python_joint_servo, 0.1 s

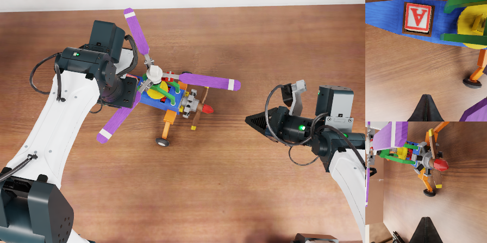R joints -5 75 42 -23 -52 26, 301 -140 173, 42 76 -49, 0 -54 -84, 0. L joints -13 100 88 -64 0 0, 368 162 173, 22 -5 -97, -23 -97 0, 0. Camera 24 20 904, 36 0 -93, -3 -100 -1
right.servo_j([-0.090, 1.300, 0.737, -0.393, -0.914, 0.458])
right.gripper.move(0.000)
left.servo_j([-0.234, 1.750, 1.540, -1.120, -0.004, -0.001])
left.gripper.move(0.000)

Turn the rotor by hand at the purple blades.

left.servo_j([-0.290, 1.679, 1.489, -1.112, -0.001, 0.002])
